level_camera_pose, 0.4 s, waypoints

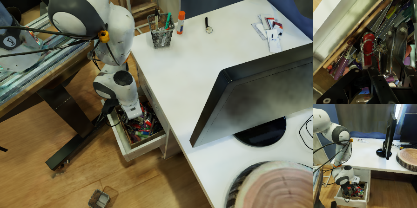R -116 953 405, 3 100 -7, 35 5 93, 32. Camera 662, 0 89 46, 100 0 0
R471738351503600493535505593032

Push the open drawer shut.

R471731351503600494534505594031
